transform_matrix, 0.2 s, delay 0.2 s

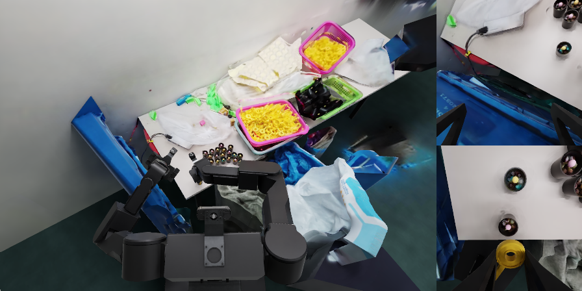R 425 66 94, 13 9 -99, 51 -86 -1, 31. L 448 231 191, 58 1 -81, -49 -80 -36, 99. Camera -117 -4 1301, 52 -1 -86, -2 -100 1
right matrix: 0.852 0.508 0.126 0.425 0.501 -0.861 0.085 0.066 0.152 -0.009 -0.988 0.094; gripper: 0.031
left matrix: 0.649 -0.488 0.584 0.448 -0.605 -0.796 0.006 0.231 0.462 -0.357 -0.812 0.191; gripper: 0.099

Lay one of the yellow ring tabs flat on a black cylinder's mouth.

right matrix: 0.859 0.499 0.120 0.430 0.494 -0.867 0.070 0.065 0.138 -0.001 -0.990 0.081; gripper: 0.026
left matrix: 0.649 -0.488 0.584 0.448 -0.605 -0.796 0.007 0.229 0.462 -0.358 -0.812 0.193
